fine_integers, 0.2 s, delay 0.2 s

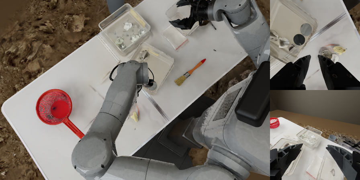R 359 -323 240, 79 16 -59, 24 -97 5, 79. L 340 23 93, 1 0 -100, -61 79 -1, 22. Camera 204 206 1060, 13 -19 -97, -82 -57 0
35947,-32310,23960,-27218,-3606,-13934,7880,34044,2259,9320,-10070,29661,-85,2224

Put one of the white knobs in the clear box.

35948,-32310,23960,-27218,-3606,-13934,7880,33505,8599,8379,-8647,30205,-157,2268
